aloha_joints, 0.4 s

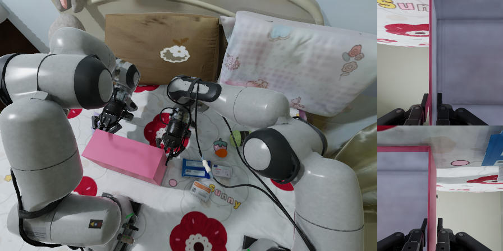R joints 19 62 28 -80 27 79 40, 238 161 112, -98 6 -20, -5 -100 -2, 17. L joints 10 40 3 -109 16 64 9, 250 444 155, -100 5 -5, -5 -100 -2, 16. Camera 104 23 867, 39 10 -92, 26 -97 0
[0.166, 0.704, 0.047, -1.909, 0.286, 1.111, 0.154, 0.18, 0.339, 1.087, 0.490, -1.396, 0.478, 1.374, 0.692, 0.19]

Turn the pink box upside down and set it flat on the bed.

[0.163, 0.684, 0.048, -1.897, 0.272, 1.122, 0.151, 0.30, 0.342, 1.062, 0.481, -1.395, 0.461, 1.390, 0.697, 0.31]
